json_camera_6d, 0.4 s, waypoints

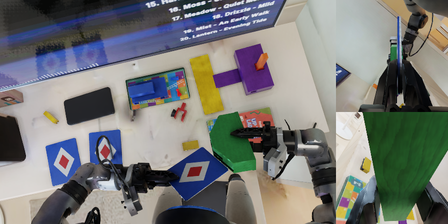R 162 67 725, -96 1 27, -18 -76 -63, 35. L 15 150 678, 96 -2 -27, 20 74 64, 4. Camera 850, -12 -18 -98
{"right": {"position": [0.162, 0.067, 0.725], "rotation": [-0.198, 0.656, -0.729, -0.181, -0.755, -0.630], "gripper": 0.035}, "left": {"position": [0.015, 0.150, 0.678], "rotation": [-0.189, 0.667, -0.721, 0.200, 0.745, 0.637], "gripper": 0.004}}

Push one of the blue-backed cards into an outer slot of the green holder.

{"right": {"position": [0.162, 0.067, 0.725], "rotation": [-0.197, 0.656, -0.729, -0.181, -0.755, -0.630], "gripper": 0.000}, "left": {"position": [0.018, 0.152, 0.679], "rotation": [-0.198, 0.664, -0.721, 0.201, 0.747, 0.633], "gripper": 0.000}}
